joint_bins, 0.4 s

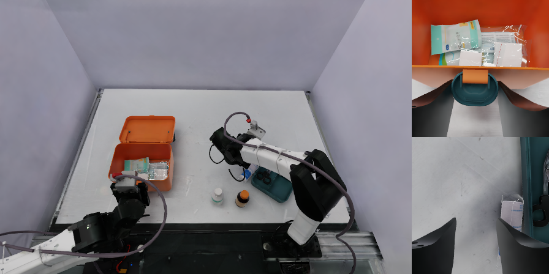R joints 39 102 67 -45 45 76, 327 -169 67, 55 -48 -69, -66 -75 0, 44. L joints -62 21 15 -31 -56 -34, 186 232 106, 94 0 -33, 1 -100 2, 49. Camera -96 9 839, 56 -2 -83, -2 -100 2

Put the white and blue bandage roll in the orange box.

125 119 124 115 107 134 129 128 128 128 128 128 128 15
